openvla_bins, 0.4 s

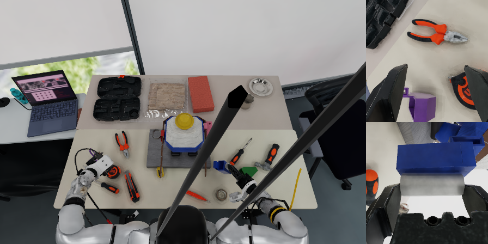R 207 197 880, -49 -52 70, -54 -45 -71, 64. L -330 161 901, 19 -34 92, 63 76 15, 55. Camera 981, 0 -49 -87

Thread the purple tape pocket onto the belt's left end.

120 145 111 131 103 142 69 99 148 139 135 100 134 168
